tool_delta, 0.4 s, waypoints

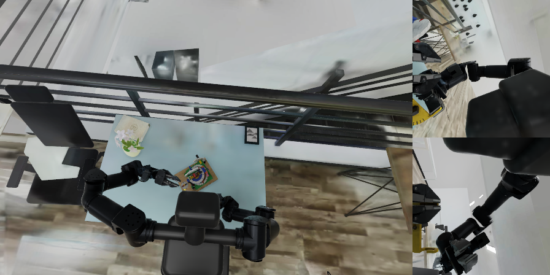R -89 1164 64, -89 -45 -7, -12 8 99, 4. L -141 1105 166, 93 -6 -37, -32 35 -88, 19. Camera 1427, 2 93 37, 100 -2 0

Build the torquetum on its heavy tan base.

R542482448561486466496 L498498518493507493499
